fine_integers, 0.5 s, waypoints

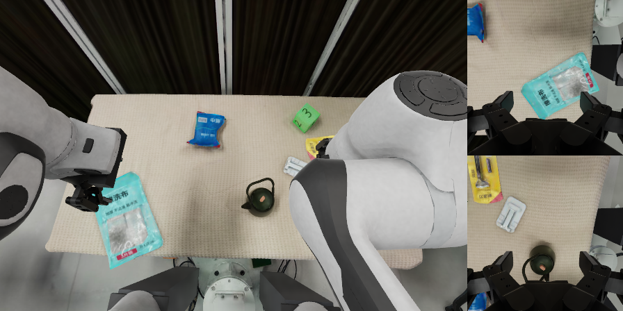R 358 -212 274, 0 -4 -100, -99 -12 1, 85. L 330 249 310, 0 2 -100, -100 1 0, 85. Camera 217 -19 775, 36 2 -93, 6 -100 0
35763,-21225,27405,23275,-20558,407,8489,33034,24914,31011,-22048,22166,278,8497

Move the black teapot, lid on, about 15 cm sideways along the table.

38894,-9279,17165,26149,-17358,-2,8489,33034,24914,31011,-22048,22166,278,8497
